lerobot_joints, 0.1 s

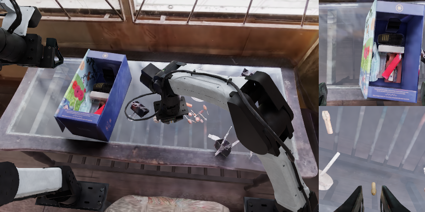R joints 51 130 101 -62 0 35, 269 28 24, -1 0 -100, 29 -96 0, 21. L joints 13 76 98 -84 7 12, 270 353 318, 48 -1 -88, -1 -100 0, 98. Camera -77 1 728, 49 9 -87, 10 -99 -5
{"right_j1.pos": 51.4, "right_j2.pos": 129.9, "right_j3.pos": 101.4, "right_j4.pos": -61.8, "right_j5.pos": -0.3, "right_j6.pos": 34.6, "right_grip.pos": 21, "left_j1.pos": 13.0, "left_j2.pos": 76.1, "left_j3.pos": 97.8, "left_j4.pos": -84.1, "left_j5.pos": 6.5, "left_j6.pos": 11.8, "left_grip.pos": 100}

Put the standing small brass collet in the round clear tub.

{"right_j1.pos": 51.3, "right_j2.pos": 130.2, "right_j3.pos": 99.2, "right_j4.pos": -59.5, "right_j5.pos": -0.2, "right_j6.pos": 34.5, "right_grip.pos": 20, "left_j1.pos": 13.0, "left_j2.pos": 76.1, "left_j3.pos": 97.8, "left_j4.pos": -84.1, "left_j5.pos": 6.5, "left_j6.pos": 11.8, "left_grip.pos": 100}
